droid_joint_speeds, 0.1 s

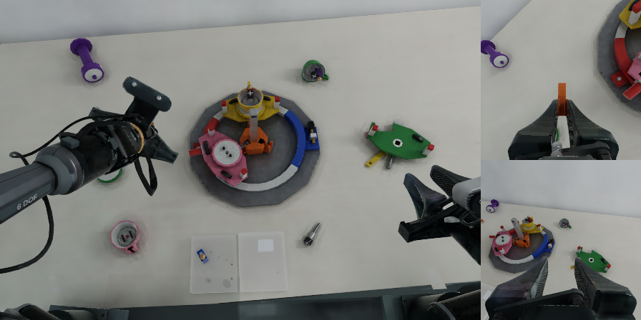R joints 12 17 -17 3 31 -3, 183 -256 223, 87 24 -42, 26 -97 -2, 37. L joints -21 96 -46 46 24 -34, 356 200 110, 58 8 -81, -42 -82 -38, 14. Camera 2 0 695, 43 2 -90, -4 -100 -4

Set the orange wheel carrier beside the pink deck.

[0.00, 0.00, 0.00, 0.00, 0.00, 0.00, 0.64, -0.11, -0.17, 0.31, 0.58, -0.29, -0.68, 1.00]
